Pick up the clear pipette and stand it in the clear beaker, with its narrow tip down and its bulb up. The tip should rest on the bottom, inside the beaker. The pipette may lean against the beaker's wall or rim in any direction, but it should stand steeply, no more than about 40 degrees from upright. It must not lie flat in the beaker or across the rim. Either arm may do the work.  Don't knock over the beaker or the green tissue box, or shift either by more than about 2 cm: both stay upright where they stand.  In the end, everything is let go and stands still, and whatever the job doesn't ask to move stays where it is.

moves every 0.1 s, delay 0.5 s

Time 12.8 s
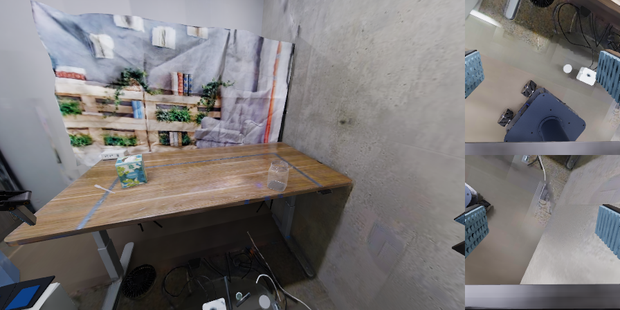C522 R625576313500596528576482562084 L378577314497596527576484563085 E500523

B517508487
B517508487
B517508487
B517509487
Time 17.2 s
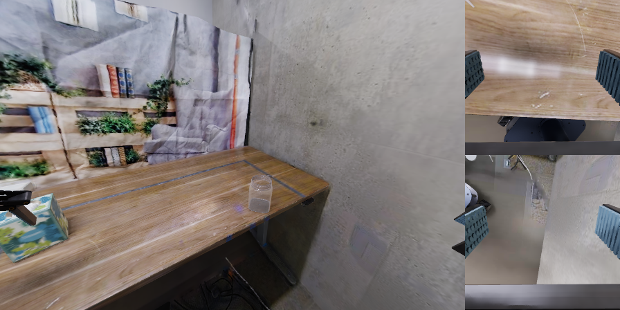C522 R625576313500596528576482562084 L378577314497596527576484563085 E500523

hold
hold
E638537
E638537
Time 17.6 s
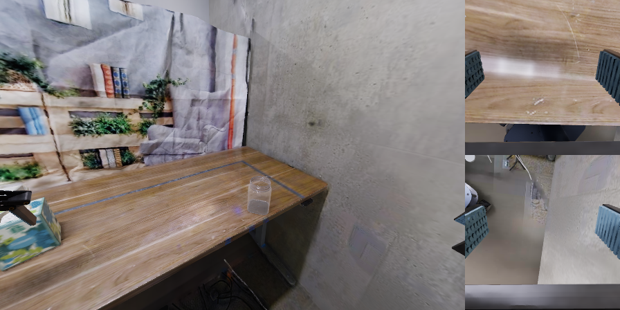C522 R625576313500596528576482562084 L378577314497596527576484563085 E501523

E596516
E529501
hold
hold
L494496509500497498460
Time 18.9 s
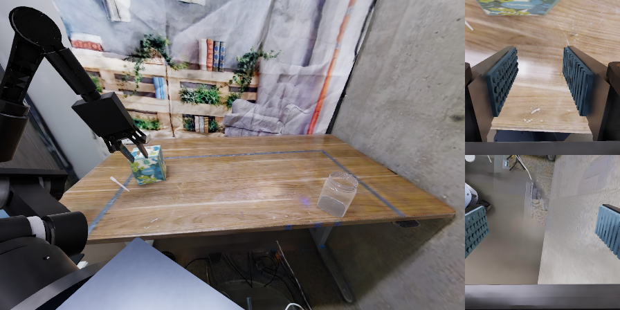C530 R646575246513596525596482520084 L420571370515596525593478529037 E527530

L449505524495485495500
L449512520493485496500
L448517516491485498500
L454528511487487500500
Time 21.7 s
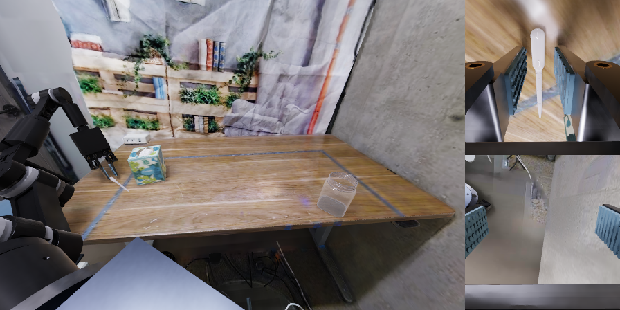C530 R646575246513596525596482520084 L369610390531593480555500583023 E528530

L499505500500500500488
hold
hold
hold
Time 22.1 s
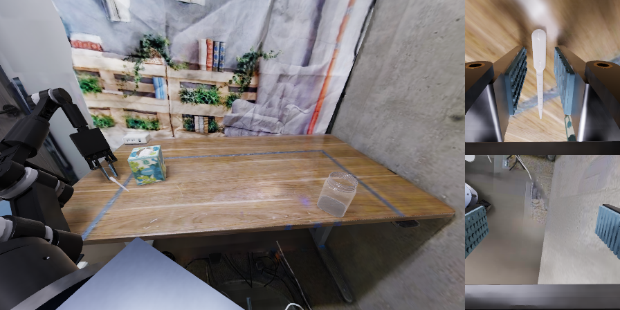C530 R646575246513596525596482520084 L369611390531593480555500584020 E528530

L499491499503501498506
L498483499505502495500
L498477499511503489500
L498474498516504484500
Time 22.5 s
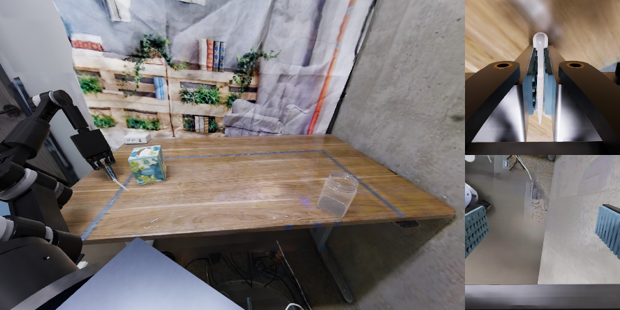C530 R646575246513596525596482520084 L369612390532593480555499583005 E528530

L500472496521505480500
L502471496524506478500
L507469494526507478500
L512467493526506479500
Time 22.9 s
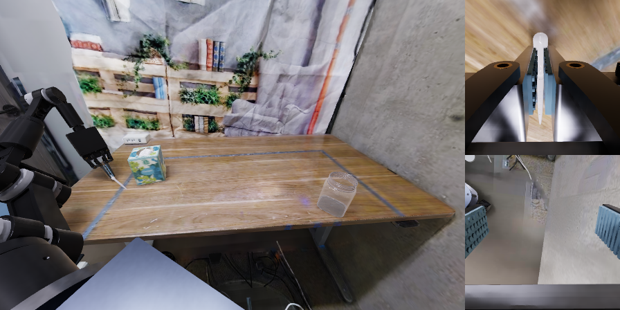C530 R646575246513596525596482520084 L368608390536592485557491582005 E528530

L520460492526507480500
L526452491525508481500
L533449491518508488500
L537449491512508495500
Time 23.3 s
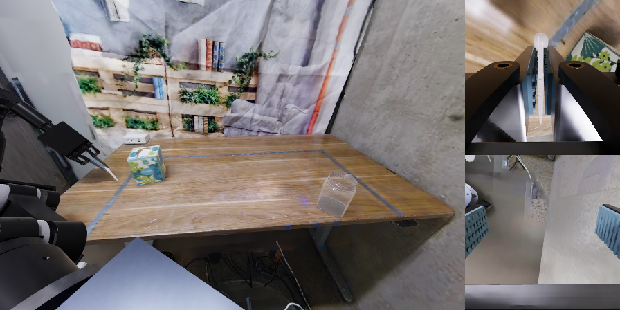C530 R646575246513596525596482520084 L369596389561579507555451568005 E528530

L542452494506509503500
L546456497502509507500
L552462499501509511500
L555468500500509513500
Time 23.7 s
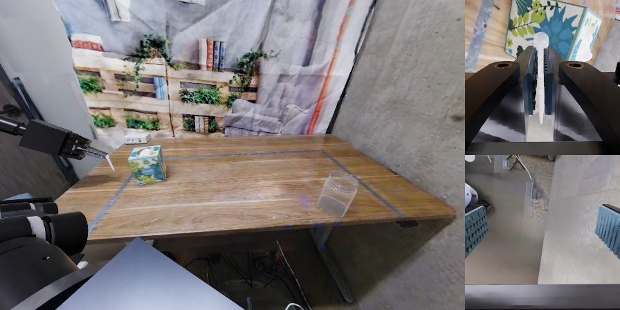C530 R646575246513596525596482520084 L378578385581554523543419539005 E528530

L559474501500509515500
L561478502501509515500
L562484501502509515500
L563488499503509514500
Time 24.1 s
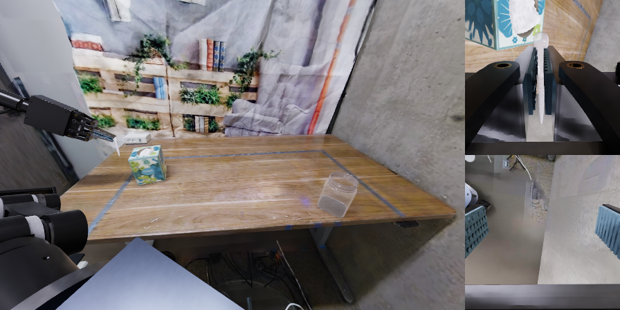C530 R646575246513596525596482520084 L396558383581555517550418527005 E528530

L565491498505510513500
L565494497506511512500
L564497495507511511500
L564499494507511511500
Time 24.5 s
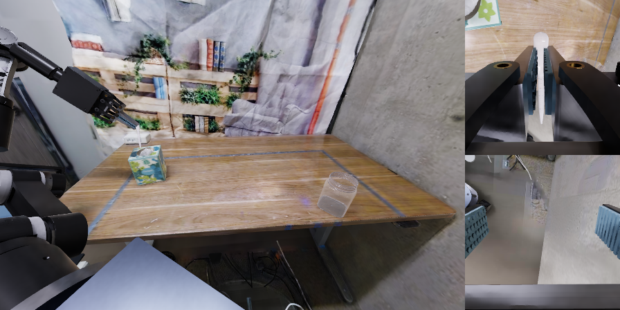C530 R646575246513596525596482520084 L421548383570571508569430519005 E528530

L565501493508512509500
L565501492509513508500
L564502490510513507500
L564503488511513506500
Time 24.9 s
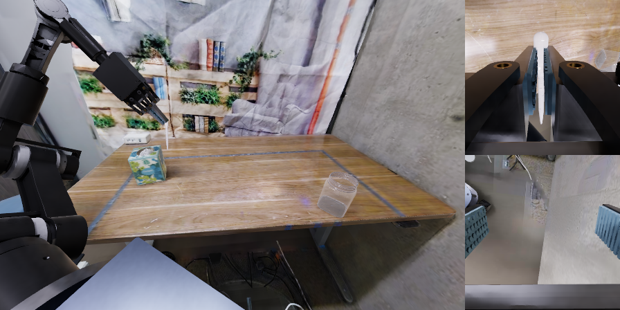C530 R646575246513596525596482520084 L447544383557582505582443503005 E528530

L564504488511514505500
L564504487512514504500
L564503487512513503500
L563502487512513502500
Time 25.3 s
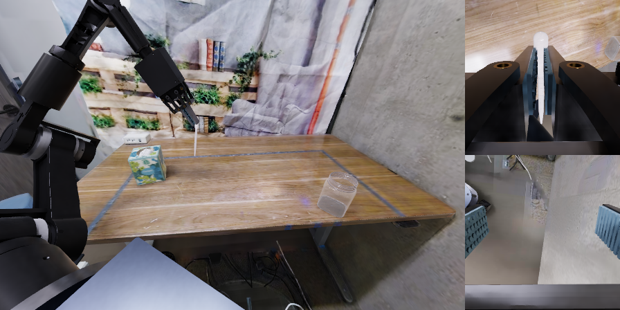C530 R646575246513596525596482520084 L474544379547588507587455482005 E528530

L564502486513513501500
L564502485514513500500
L564501485514513499500
L564500487513512499500
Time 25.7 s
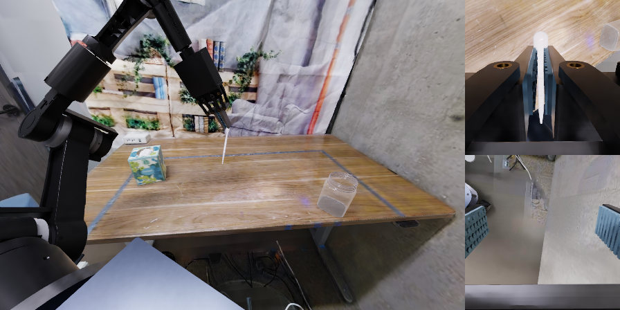C530 R646575246513596525596482520084 L501546374543589512584465458005 E528530

L564499487513511498500
L564499486514510497500
L564498487514509496500
L565497488513508496500
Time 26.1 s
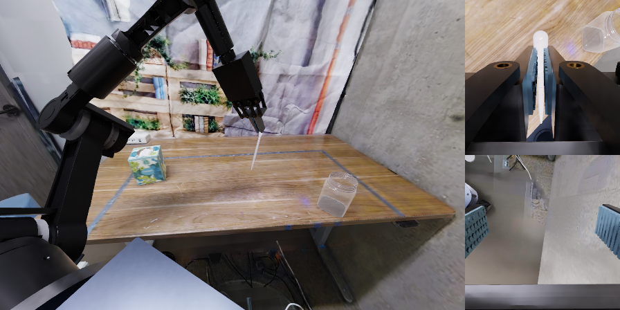C530 R646575246513596525596482520084 L528546368546586521574476437005 E528530

L565497487512507495500
L564498486512506494500
L559499488510504493500
L554499488509503493500
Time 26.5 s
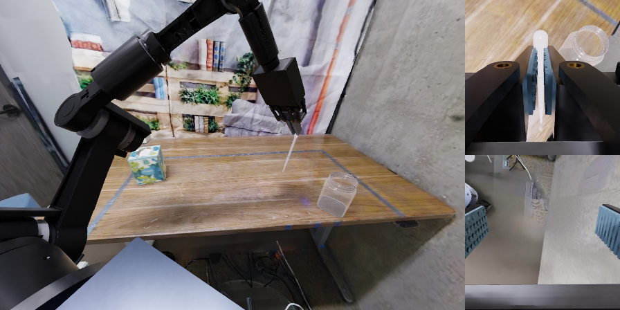C530 R646575246513596525596482520084 L555545363554579530562488422005 E528530

L543500490507503494500
L535502491505502495500
L519501496502500497500
L506501498
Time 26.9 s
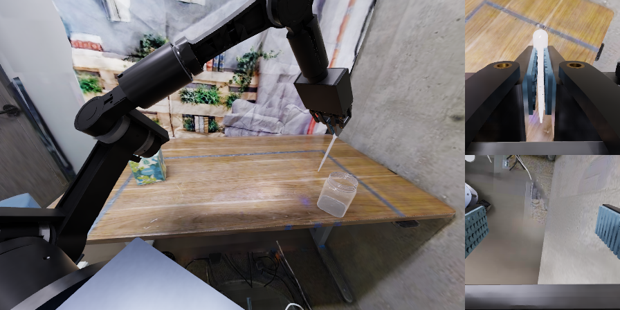C530 R646575246513596525596482520084 L582544358563568538554497416005 E528530

hold
hold
hold
L498510501
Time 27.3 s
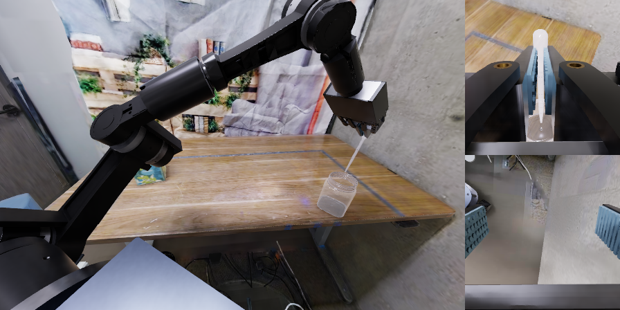C530 R646575246513596525596482520084 L598543355570559542551500414005 E528530

L496521503501500499500
L495532503502501497500
L494538503503501497500
L494541503503500497500
L495541501502500497500
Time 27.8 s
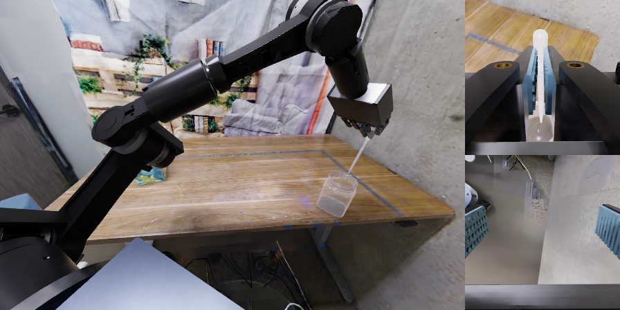C530 R646575246513596525596482520084 L599544354570558542551500414005 E528530

L496538500502500498500
L497535501
L499529501
L500524500
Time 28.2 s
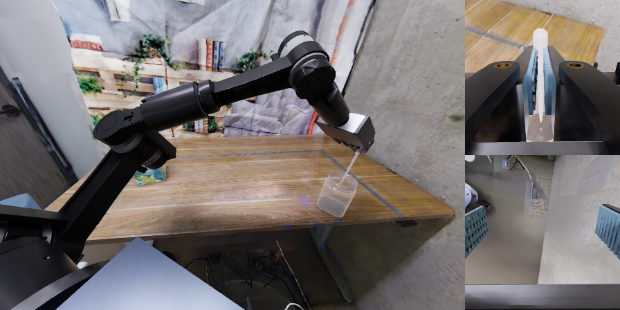C530 R646575246513596525596482520084 L597558355572555543551500414005 E528530

L500517500
L500512500
L500505500
hold
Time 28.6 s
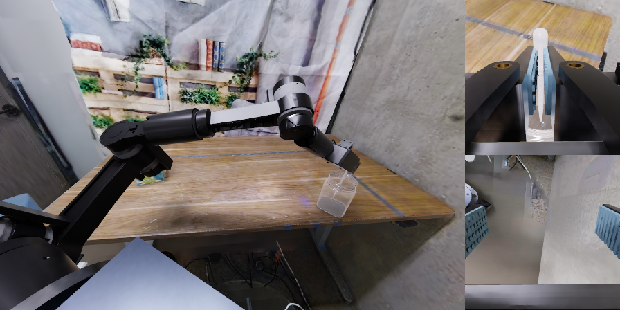C530 R646575246513596525596482520084 L596573355573552544551501414005 E528530

hold
hold
L500500500500500499535
L499499500500500499535
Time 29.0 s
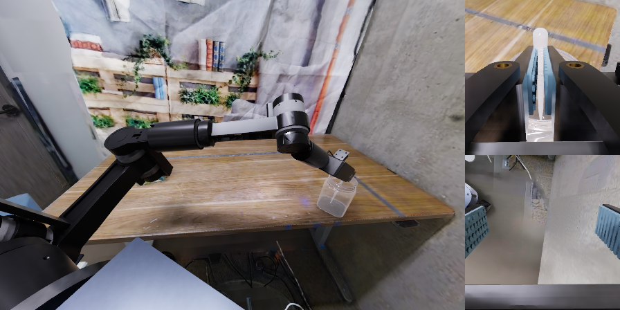C530 R646575246513596525596482520084 L596579355573552544551501414005 E528530

L497495498500500500527
L495491497500500500508
L492484495
L488479493
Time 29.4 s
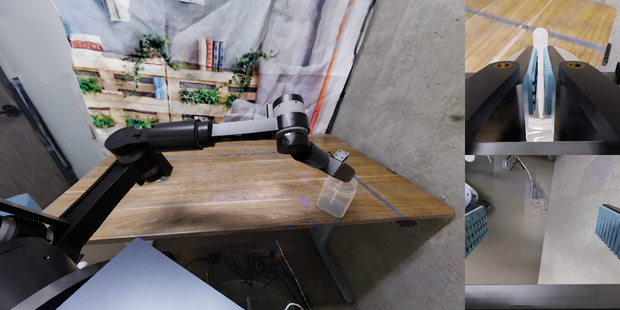C530 R646575246513596525596482520084 L596580355573552544551500414008 E528530

L486475492
L485473492
L487477493
L490481494
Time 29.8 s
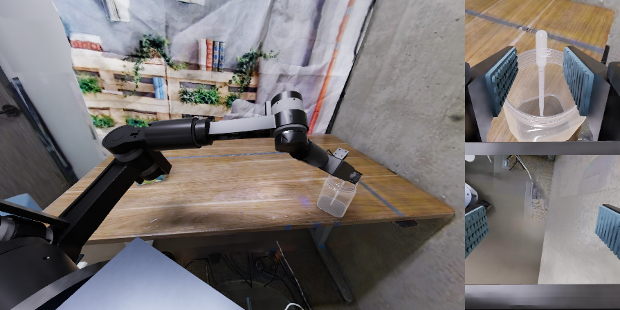C530 R646575246513596525596482520084 L594577355574551544551500414038 E528530

L495489497
L498496500
hold
hold
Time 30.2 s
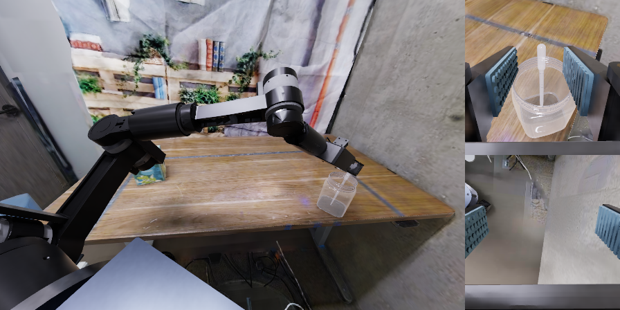C530 R646575246513596525596482520084 L589567351574551544551500414038 E528530

hold
hold
hold
hold
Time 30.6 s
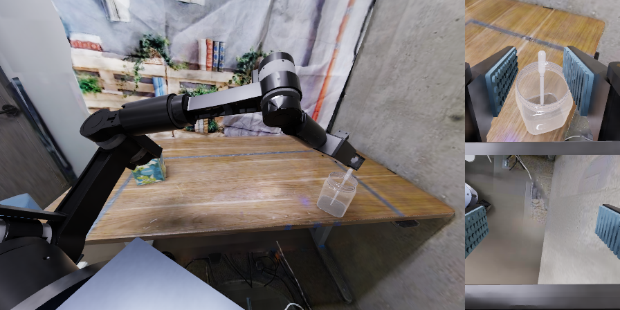C530 R646575246513596525596482520084 L587563350574551545551501414038 E528530

hold
hold
hold
hold
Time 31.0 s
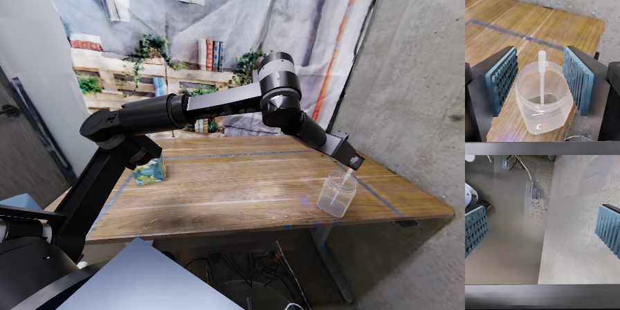C530 R646575246513596525596482520084 L587563350574551545551501414038 E528530

hold
hold
hold
hold
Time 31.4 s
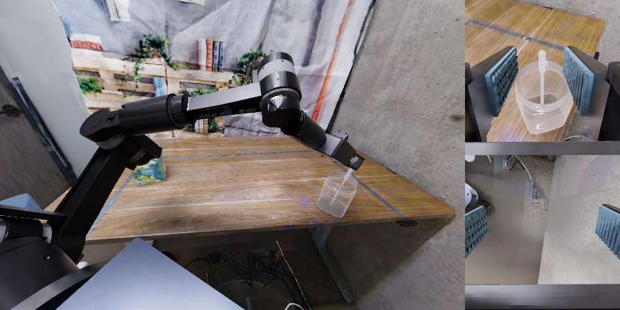C530 R646575246513596525596482520084 L586563350574551545551501414038 E528530

done
